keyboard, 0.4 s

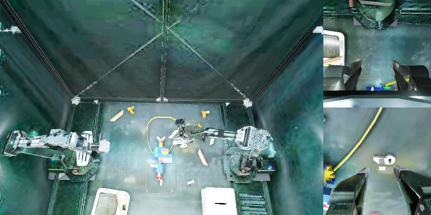R 151 1170 341, -1 100 1, 96 1 28, 33. L -315 954 230, 9 100 1, -1 -1 100, 51. Camera 1231, 2 90 44, 100 -2 0

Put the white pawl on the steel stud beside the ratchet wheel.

R> f12 e1 x1
